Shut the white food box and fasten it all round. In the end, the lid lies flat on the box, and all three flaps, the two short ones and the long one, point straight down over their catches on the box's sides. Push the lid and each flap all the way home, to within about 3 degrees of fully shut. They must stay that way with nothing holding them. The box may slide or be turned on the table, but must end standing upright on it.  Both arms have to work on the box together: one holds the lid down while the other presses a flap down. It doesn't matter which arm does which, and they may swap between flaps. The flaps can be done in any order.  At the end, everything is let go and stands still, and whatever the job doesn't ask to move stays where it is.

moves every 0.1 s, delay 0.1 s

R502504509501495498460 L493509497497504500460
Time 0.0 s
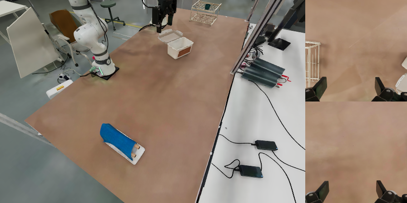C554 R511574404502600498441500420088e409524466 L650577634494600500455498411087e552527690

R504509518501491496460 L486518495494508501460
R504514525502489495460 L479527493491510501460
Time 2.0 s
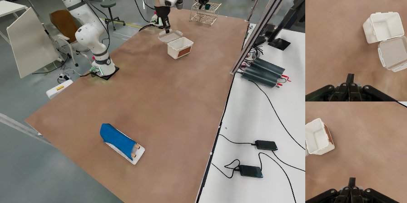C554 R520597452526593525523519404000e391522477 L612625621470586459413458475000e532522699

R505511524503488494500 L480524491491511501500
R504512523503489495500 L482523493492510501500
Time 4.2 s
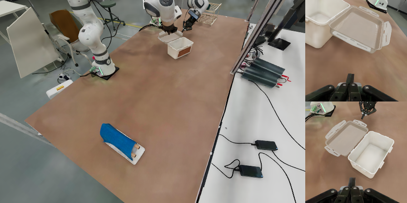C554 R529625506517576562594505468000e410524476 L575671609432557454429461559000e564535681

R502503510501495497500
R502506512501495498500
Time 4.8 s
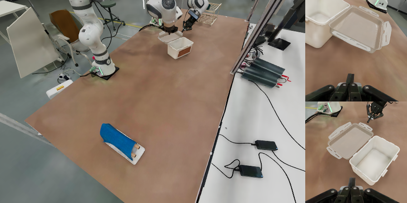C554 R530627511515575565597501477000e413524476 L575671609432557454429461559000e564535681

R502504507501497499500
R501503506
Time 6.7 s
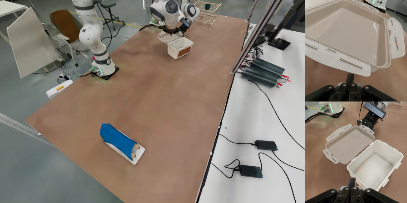C554 R534632518513574566598500481000e421527477 L552683596430554453430464562000e566540672

R507506507 L500478500
R506505508501500499500 L499473503
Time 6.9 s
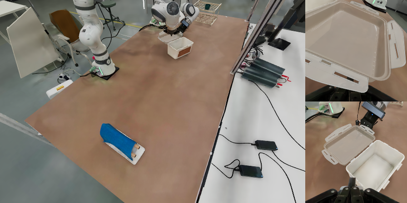C554 R536634520513573567598500481000e423528477 L551679595431554453430464562000e563537673

R506506509 L499469502
R506507507 L500466501501500499500
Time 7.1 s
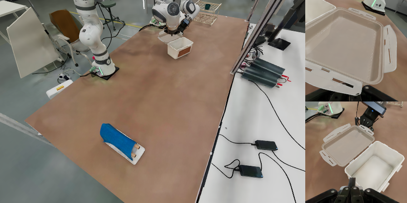C554 R537635522513572568598500481001e425528477 L551673595431555453430464562000e558534676

R505505504 L500475501
R504503505 L501476498502500497500
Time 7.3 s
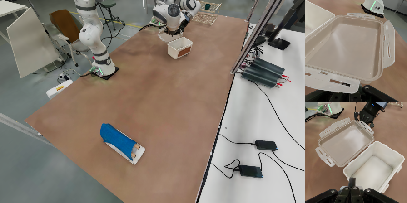C554 R538636522513573568598500481000e426529478 L551668595431555453430465561000e555531678

R504503506501499500500 L504473494503500496500
R504503506 L505473493503500495500
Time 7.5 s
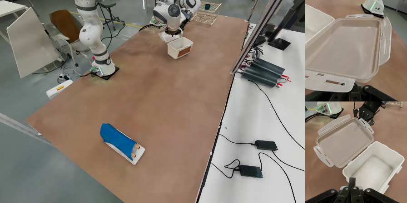C554 R539637523513572568598500481000e427529478 L552664594432557454429465561000e550529680

R504503506 L506474491504500495500
R502501507 L509478488504500495500
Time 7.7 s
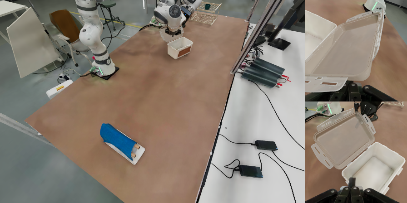C554 R539638524513572568598500482001e428530478 L553657592435561455427467560000e545526683

R501501507 L510479487503501496500
R502502508 L510481484504501496500
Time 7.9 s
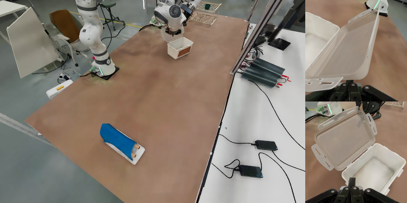C554 R540638526512572568598500482000e428530478 L555653590437564456426468559000e542525684

R502500509 L513485482505500495500
R501499507 L511487484503500496500
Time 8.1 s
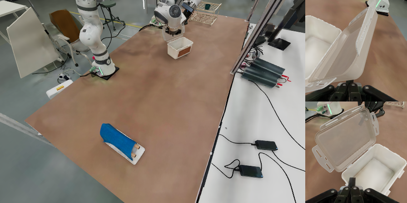C554 R540638527512572568598500482000e429530479 L557649587438567458426468559000e541525685

R501499507 L508490484501502495500
R500499508 L512494484501504494500
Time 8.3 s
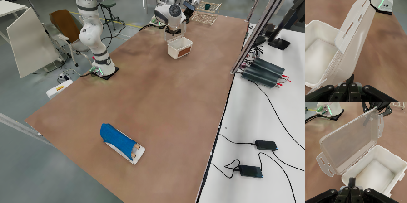C554 R540638529513572568598500482001e429530479 L560646583441570460425470559000e541525684

R500498512 L517490472500506491500
R500499513 L515493471499507491500
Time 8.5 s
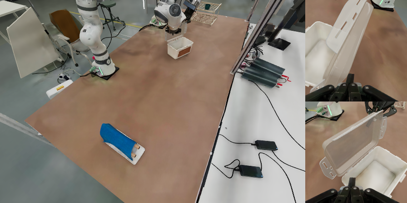C554 R540638531512572568598500482001e429530479 L562644579443572461425474562000e541525683

R506505499 L513498473498508490500
R511511486501500500500 L512498472498509489500
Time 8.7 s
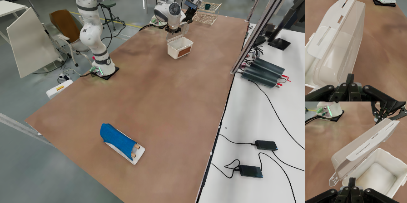C554 R540638533513572568598500482001e429531480 L565643573446576463427480566000e544527681

R515520477502500499500 L510500472499509490500
R515523477503500500500 L509504475499508491500
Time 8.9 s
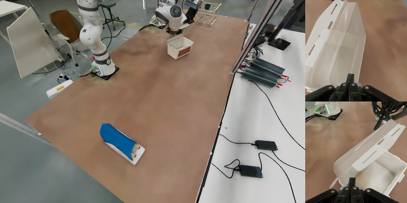C554 R543642527513571569598500482001e433533478 L568642566450580466432488572000e546528678

R511518484 L507505482499506493500
R510520486502499500500 L508506482499506494500
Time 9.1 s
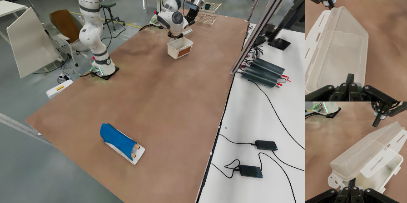C554 R545646524513570570598500481001e436535477 L569643563452582467434492575000e548530675

R509524486503499499500 L508508482500507494500
R508525487 L508509482500506495500
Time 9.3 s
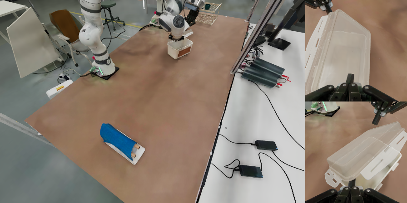C554 R547650521513570571598500482001e440537476 L570644559454583469438495578000e550531673

R507526489 L508513483499504496500
R506525491502500499500 L510516483498504497500
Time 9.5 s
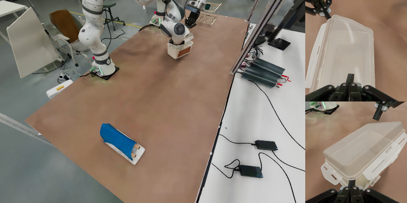C554 R549657518513568572598500482001e445541474 L572647555456585470441498581000e553534669

R504521493 L508514486499503498500
R502515484 L508517487
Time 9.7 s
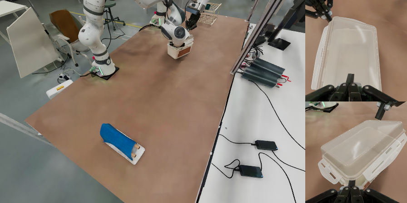C554 R549661517514568572598500482001e446542473 L573650553456585470443499582000e555536668

R502504479500499500500 L509518489
R512497479497494501500 L506521491
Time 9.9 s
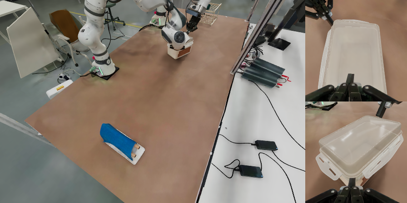C554 R550663513514567573598499481001e448544472 L575652550456585470443499582000e557538665

R523495482494491501500 L503519495
R533495502492491502500 L500510500
